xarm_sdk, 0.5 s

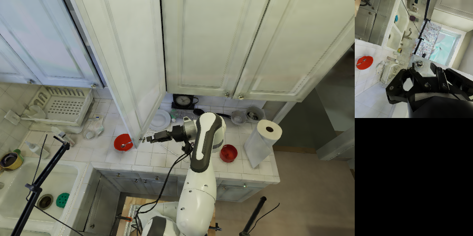R 280 96 527, -26 95 -18, -35 8 93, 52. Camera -102 -74 1291, 56 6 -82, 11 -99 0
arm.set_servo_cartesian([280.1, 95.8, 527.0, 101.1, 18.2, -161.2])
arm.set_gripper_position(529)

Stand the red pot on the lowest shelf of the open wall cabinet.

arm.set_servo_cartesian([286.9, 85.5, 525.5, 100.5, 20.2, -164.4])
arm.set_gripper_position(526)
